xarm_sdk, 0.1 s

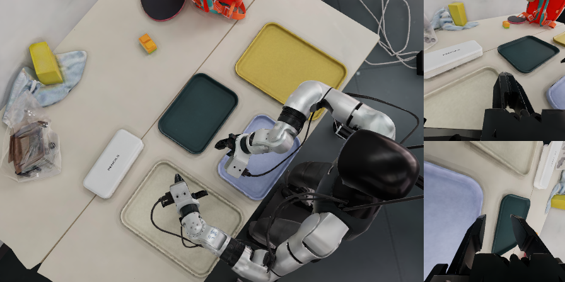R 311 63 68, 50 30 -81, 82 14 56, 43. L 370 203 81, 75 -53 -40, -55 -83 6, 0. Camera 193 290 1217, 14 -19 -97, -82 -57 0
right.set_servo_cartesian([310.9, 62.9, 67.6, 145.4, -10.2, 106.5])
right.set_gripper_position(447)
left.set_servo_cartesian([369.9, 202.5, 80.6, 170.8, -66.3, -25.3])
left.set_gripper_position(0)

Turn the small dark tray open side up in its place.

right.set_servo_cartesian([314.5, 64.4, 85.2, 144.4, -10.5, 106.3])
right.set_gripper_position(458)
left.set_servo_cartesian([369.8, 202.7, 80.5, 170.8, -66.3, -25.3])
